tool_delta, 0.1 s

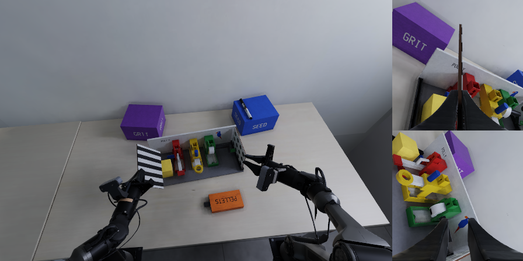R 171 653 368, -75 29 60, 21 -76 62, 19. L -221 654 320, 10 26 96, 85 -53 6, 4. Camera 874, -2 79 62, 100 3 0

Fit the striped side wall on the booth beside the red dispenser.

R500500500500500500501 L495489539522505536496
